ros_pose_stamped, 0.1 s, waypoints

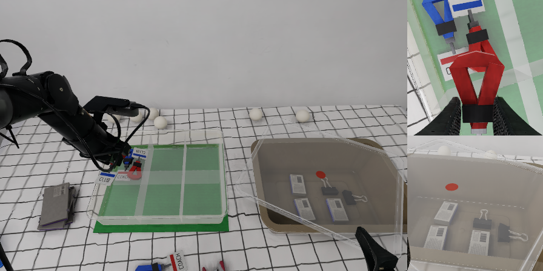R 177 -274 145, 94 10 -33, 12 -99 3, 100. L 360 231 109, 20 -15 -97, -29 -95 8, 22. Camera 13 18 546, 69 2 -73, 0 -100 -3
right_pose: {position: {x: 0.1771, y: -0.2740, z: 0.1452}, orientation: {x: -0.813, y: -0.059, z: -0.578, w: 0.022}}
right_gripper: {position: 0.0998}
left_pose: {position: {x: 0.3604, y: 0.2310, z: 0.1089}, orientation: {x: 0.982, y: -0.143, z: 0.109, w: 0.058}}
left_gripper: {position: 0.0218}

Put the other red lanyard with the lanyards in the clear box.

right_pose: {position: {x: 0.1771, y: -0.2741, z: 0.1453}, orientation: {x: -0.813, y: -0.059, z: -0.578, w: 0.022}}
left_pose: {position: {x: 0.4034, y: 0.2232, z: 0.0997}, orientation: {x: 0.991, y: -0.054, z: 0.106, w: 0.068}}
left_gripper: {position: 0.0149}
